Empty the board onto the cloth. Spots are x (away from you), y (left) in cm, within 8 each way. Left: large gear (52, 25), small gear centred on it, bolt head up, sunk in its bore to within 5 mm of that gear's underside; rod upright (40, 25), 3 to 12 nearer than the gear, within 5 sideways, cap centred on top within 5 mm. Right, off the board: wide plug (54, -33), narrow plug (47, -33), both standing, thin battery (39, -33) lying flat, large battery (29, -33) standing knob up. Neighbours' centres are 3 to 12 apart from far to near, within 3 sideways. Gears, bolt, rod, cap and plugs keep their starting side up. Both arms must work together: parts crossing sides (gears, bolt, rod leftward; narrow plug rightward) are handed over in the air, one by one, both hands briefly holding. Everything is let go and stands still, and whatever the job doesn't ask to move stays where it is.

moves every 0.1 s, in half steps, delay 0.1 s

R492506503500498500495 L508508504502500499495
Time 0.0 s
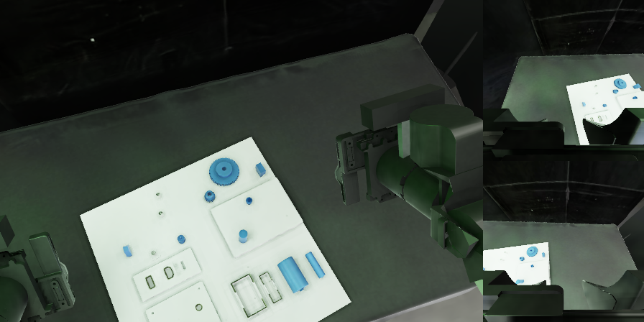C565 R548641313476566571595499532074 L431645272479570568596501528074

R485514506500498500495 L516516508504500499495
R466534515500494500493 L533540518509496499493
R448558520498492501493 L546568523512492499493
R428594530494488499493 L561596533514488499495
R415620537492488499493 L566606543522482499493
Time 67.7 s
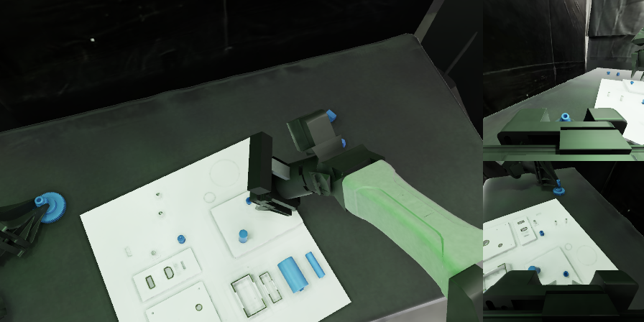C565 R511682314429570505505498600032 L407686314552500586586502448019

R476516508 L505510504
R479516508 L505508504
R484514505 L505506504
R485510506 L505506504
R486508508 L505506504
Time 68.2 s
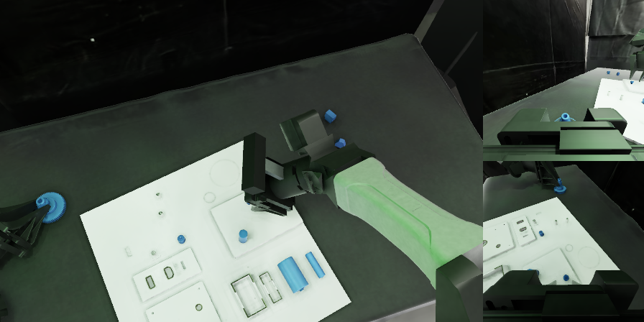C565 R509684314429570503504500600032 L407686314552501586586501448019

R486508508 L502506503
R486508508 L501504502
R487506507
R491500509
R496496508
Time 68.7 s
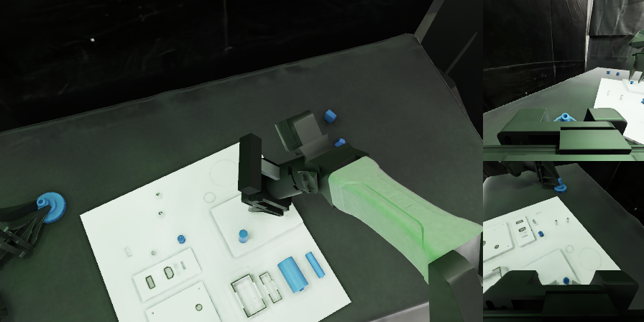C565 R508686314429571502503501600032 L407687314552501586586500448020

R499498506
hold
hold
hold
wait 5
R502502499499498498495 L500500500500500500522
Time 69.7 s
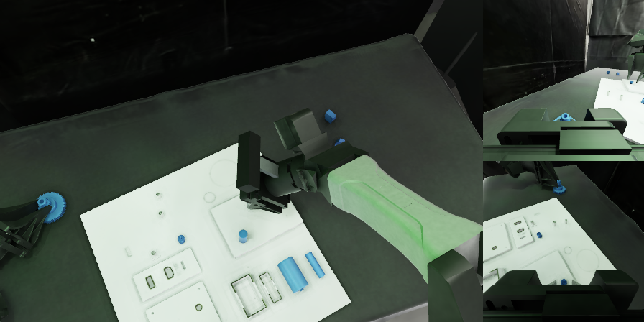C565 R507685315429570503504499600032 L408687314552501586586500448020

R500502497499498498495 L500500500500500500522
R500502497499498498493 L500500500500500500514
R502498499500498500493
R502496499500498500495
R500496500500498500494
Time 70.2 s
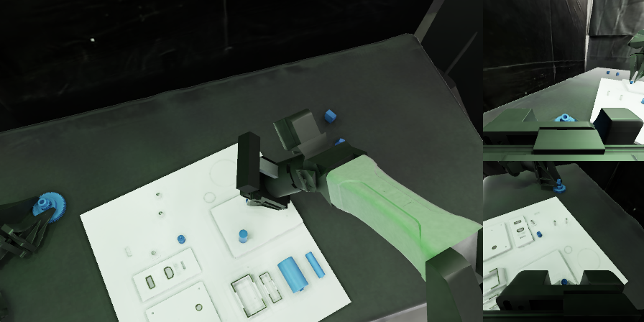C565 R507686315429571502503500600017 L408687314552501586586500448041

R500496500500500500493
R498496501500500500495
R500498500500500500495
R500498500500500500495
R498498501501500502495
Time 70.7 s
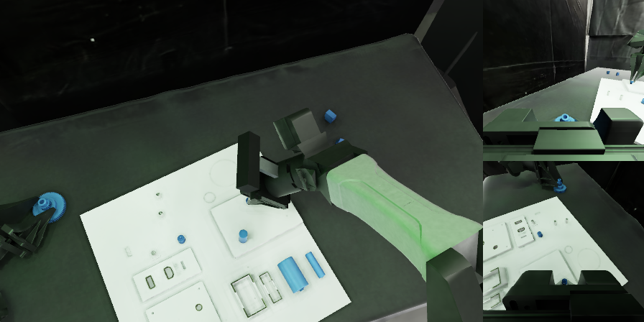C565 R507685315430571502503500600009 L408687314552501586586500448041

R498498501501500502495
R500498500501500502495
R500490500504500502507 L500488500503500500500
R500482500 L500476500504500502500
R500472500508500504500 L496448498509500506500
R500460500509500506500 L494420495513498511500
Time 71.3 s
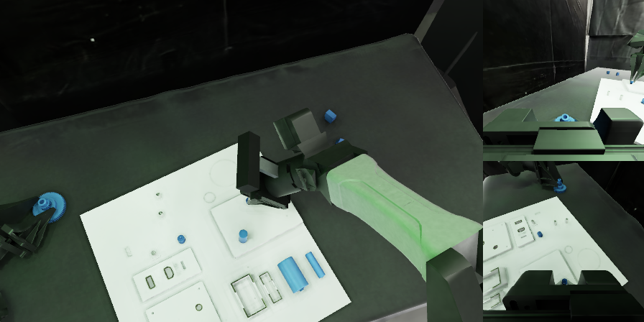C565 R507685315430571502503500600009 L408687314552501586586500448041

R498438501516500508500 L501382487519498516500
R500420500520500510500 L508350480524500520500
R482404496520488510500 L561376478517510513495
R466400487517478510500 L612418481509522506495
R442422478505460504500 L652464478498530497493
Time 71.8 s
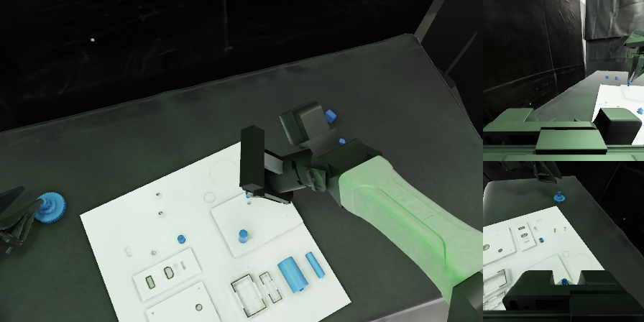C565 R506675316427568506501492600010 L411669312553497585584511448035

R427446464493448497500 L672484481493536493500
R427480457484444492500 L665484479491534494500
R440514445475446483500 L654474477494532495500
R463526438474454482500 L650476475495532496500
R476518443478462484500 L649486473492532496500
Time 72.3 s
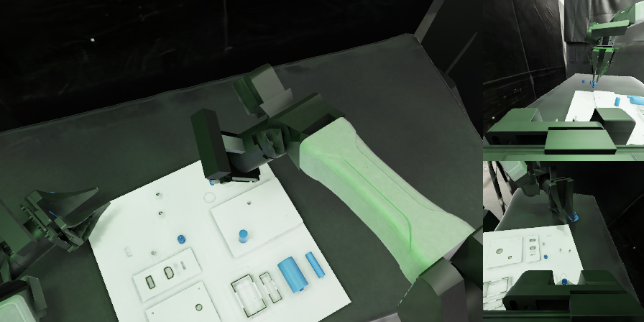C565 R489663316428568487472489595010 L444668311571499570570505429032

R488510452483472487500 L643496473489530495500
R495504462486478491500 L634500474489526495500
R500506470488486494500 L604496479492520496500
R502508476489492495500 L579494482493514497500
R505510479490496497500 L548490488496506498500
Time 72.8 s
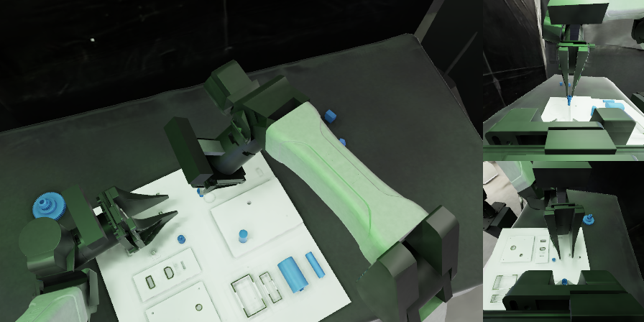C565 R486664311435571472457496590010 L474670308585501552552500415032

R501506484493498497500 L529490492496502498500
R497506490 L511488492
R497506490 L504488492
R497506492 L501488492
R496504495 L501488492
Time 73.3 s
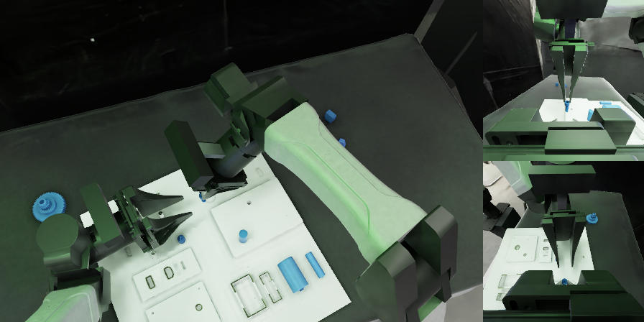C565 R487665309437571470456499590010 L479670307586501550550499414032

L501488492
L500488490
L501488492
L501488494
L500492497
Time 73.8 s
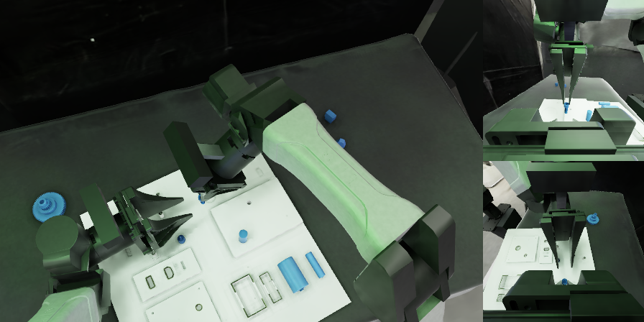C565 R486665309437571469456500590010 L479670306586501551551498414032

hold
hold
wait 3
L509500506500502500500
L519500509503506500500
L528498514503508500500
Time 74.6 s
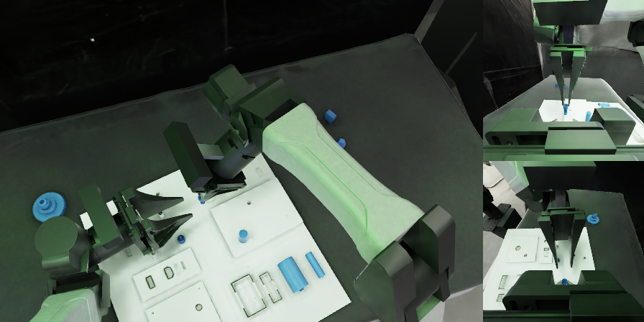C565 R486665309437571469456500590010 L479669306586501551551498414032

L531498519504510502500
L525500524503508500500
L520508520503506500500
L512516516
L508518514
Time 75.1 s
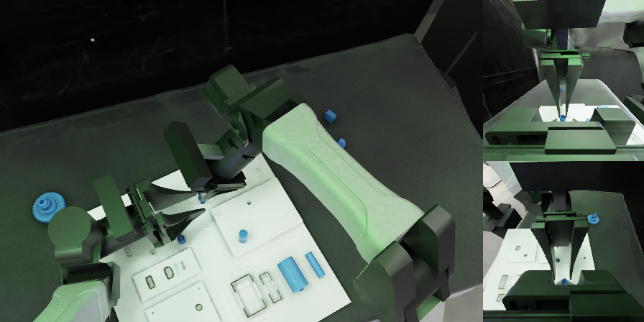C565 R486665309437571469456500590010 L485666308589500546546500411032

L505514514
L501510514
L501512514
L499512513
L499512513
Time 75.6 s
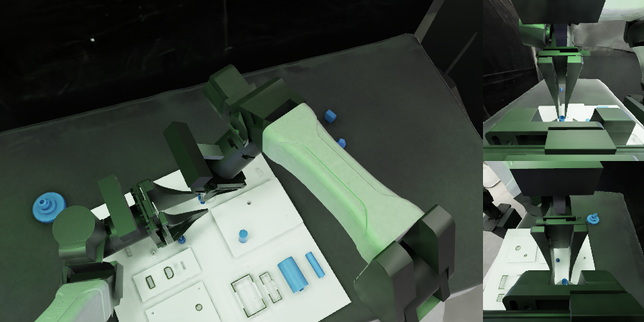C565 R486665309437571469456500590010 L486667308589500546546500411032

L500510510
L499504506
hold
hold
hold
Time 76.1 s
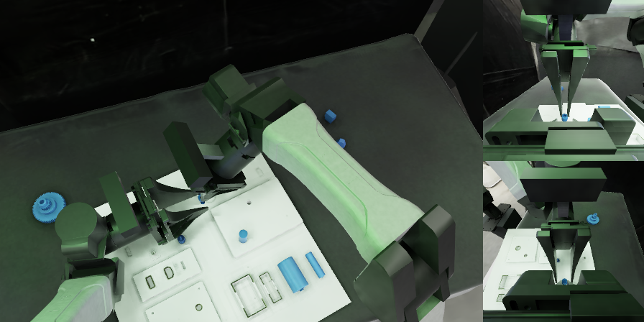C565 R486665309437571469456500590010 L486669309589500546546499411032

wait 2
L500498500503502500495
L500498500500502500495
L500500500500502500493
L502502499500502500493
L500504497498502501493
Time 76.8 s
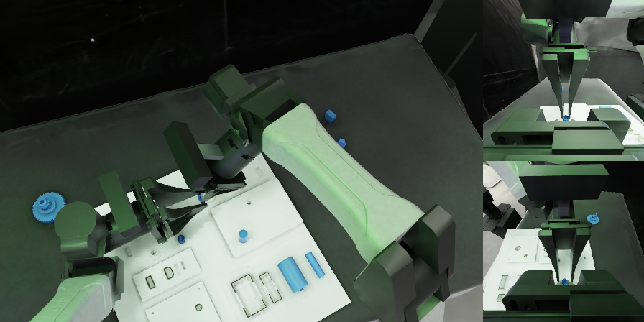C565 R486665309437571469456500590010 L486668310589500545545501411020

L500504500498500501494
L500504500497500500493
L499504498497500500495
L499504498497500500495
L500504497497500500495
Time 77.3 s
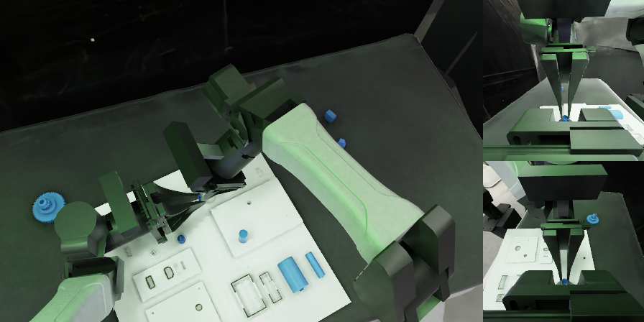C565 R486665309437571469456500590010 L486668310589500545545501411010

L499504498497500500495
L499504498497500500507
hold
hold
hold
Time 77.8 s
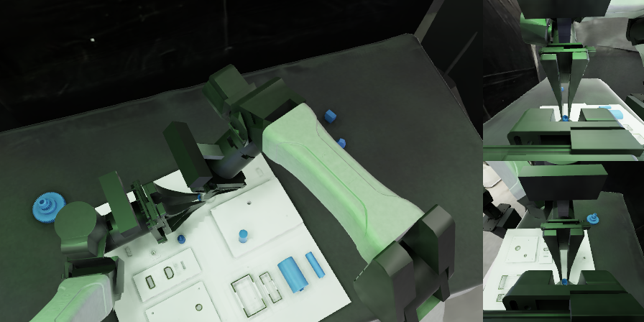C565 R486665309437571469456500590010 L486668310589500545545501411010

R501500502500498500519
R503500500500500500519
R500498500501500502511
hold
L501496502
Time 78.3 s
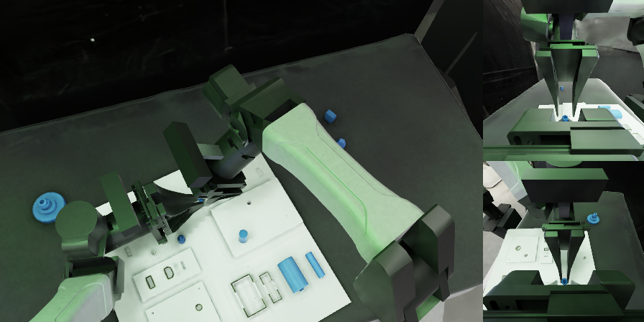C565 R486665309437571469456500590028 L486669310589501545545499411010

L501496502
L500496500
R506488505 L488496497502496499500
R511474509504502505500 L477496492500494500500
R526460506507508510500 L447496484500486500500
R541446502511514515500 L416496477499480498500
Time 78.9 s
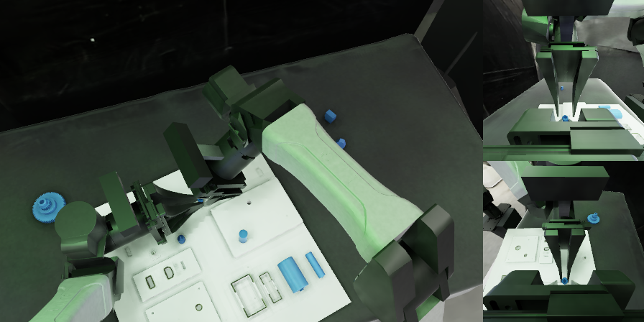C565 R486666309437571469456500590028 L485670309589501546546498411010

R553452491510522517508 L379486487503472500500
R550460491509526523508 L360470498510470503500
R545482487509528526505 L351462507514470505500
R542500489507530527500 L353466505514472505500
R543512491507532527500 L354472507515474507500
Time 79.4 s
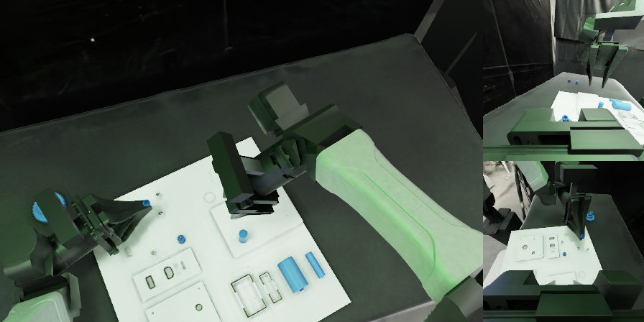C565 R498663303429567477467497594037 L461672308578502562562494422010

R544512495510532527500 L355478511513474508500
R537508500513530528500 L355492511510474507500
R531506505514526527500 L357510510507474507500
R515498511514520522500 L374516507505476504500
R508492514513516518500 L390516506505480504500
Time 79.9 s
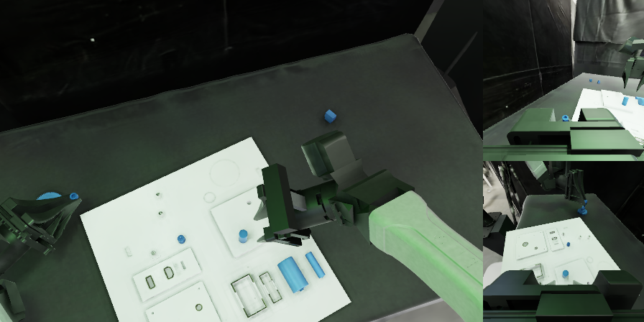C565 R511673296419558492487495599036 L427670311561500579579501439010

R499484518511510515500 L416512507504484505500
R497480517508506511500 L431506511505488504500
R498480514506504508500 L449508512502492503500
R499482508505504506500 L462516513
R501486504 L474520509
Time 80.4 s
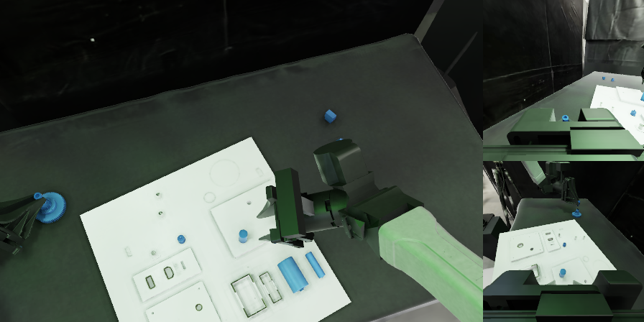C565 R511673297415553498492491599036 L411674312553500585585502447010

R502488503 L480522507500498500500
R502488503 L484516505
R501494502 L485510503500496500500
L487500502
L488496501
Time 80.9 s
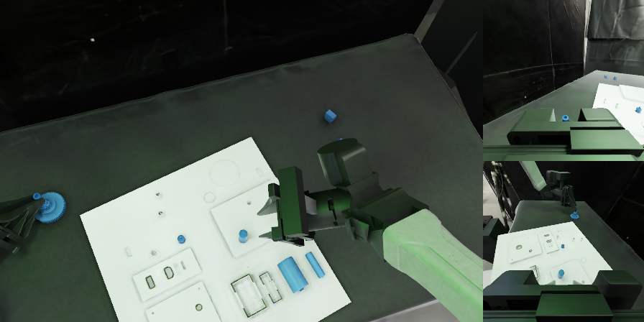C565 R511671298414552500494489599036 L409678314553501585585500447010

L490496500
L490496500
L490496500
L490496500
L491496501
L494496502
L497498502
hold
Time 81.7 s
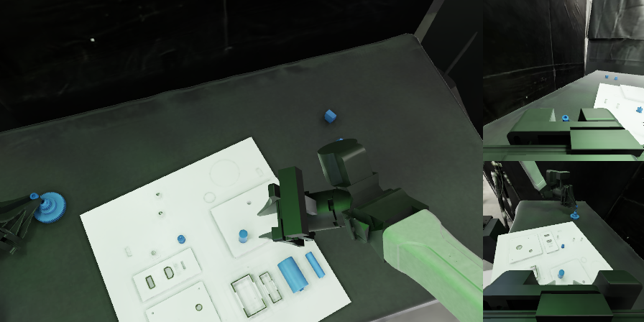C565 R511671298414552500494489599036 L408677314552501585585501448010

hold
R492508499498496497500
R484516495495494496500 L500502500
R474530494491492494500 L498504501
R465544496487490492500 L498506501
R463542497487488492500 L498506501
R467534502491490494500 L500504500
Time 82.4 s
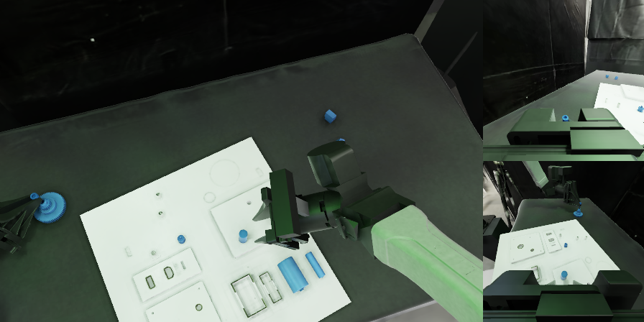C565 R509676296416554495491495599036 L408678314552500585585501448010

R474522504495492496500
R477520502495494496500
R480516502495494496500
R481516504498494497500
R484510505
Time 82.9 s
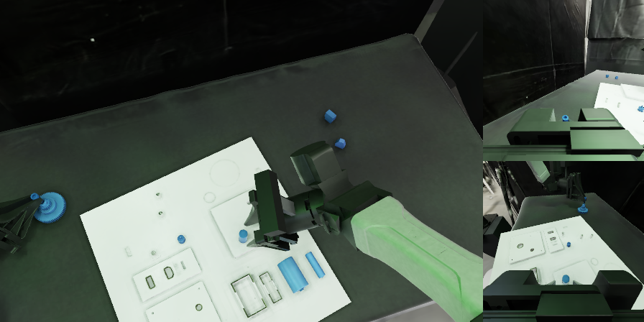C565 R506680296417555490488499599036 L408678314552500585585501448010

R487508502
R488506504
R488506504
R489506505
R489506505
R491504504
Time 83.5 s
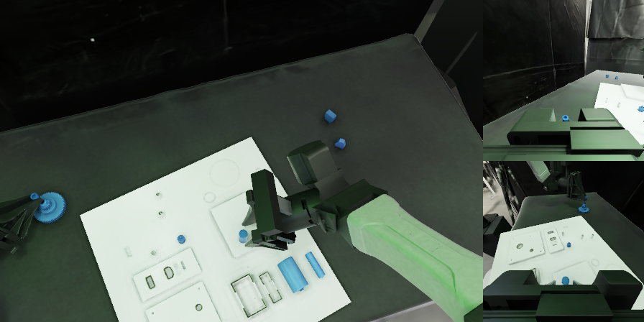C565 R505681296417555489487500599036 L408678314552500586586501448010

R496502501
hold
hold
hold
hold
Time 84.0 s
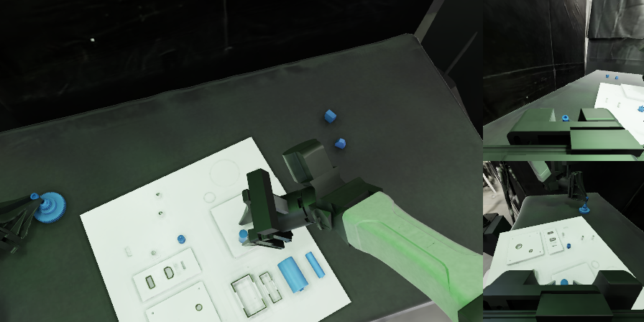C565 R504681297418556488485499599036 L408678314552500586586501448010

L500502500499500498500
L500504500
L500508500
L500510500496500498500
L500512500
L500512500
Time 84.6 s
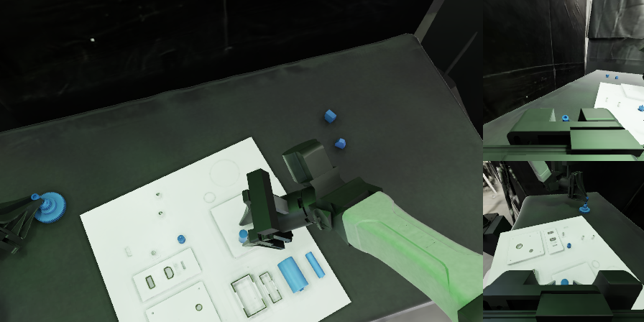C565 R504681296418556488485500599036 L408679314552501586586501448010

L500514500
L500514500496500495500
L500510500
L500506500
hold
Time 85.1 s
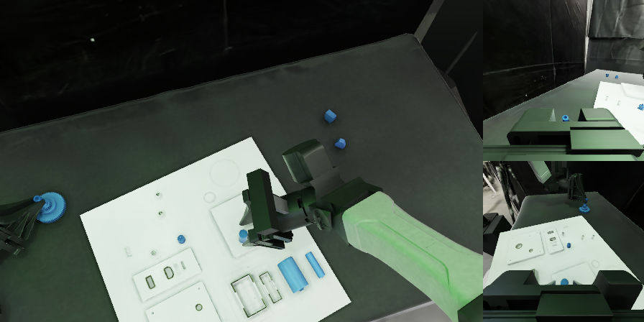C565 R504681297418556488485500599036 L408681314552501586586500448010

hold
hold
hold
R500500500500500500495 L498498501500500500529
R500500500500500500495 L498498501500500500529
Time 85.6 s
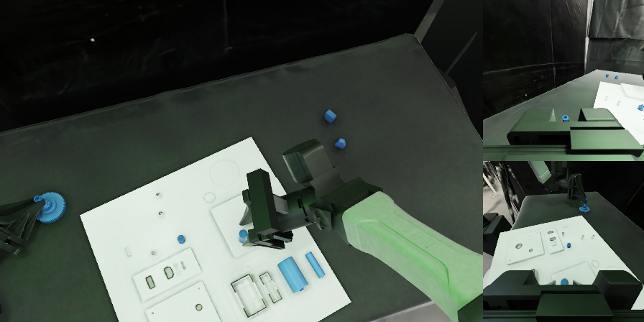C565 R504681297418556488485500599035 L408681314552501586586499448015

R500500500500500500493 L498498501500500500519
R500500500500500500493
R500500500500500500495
R500500500500500500493
R500500500500500500493
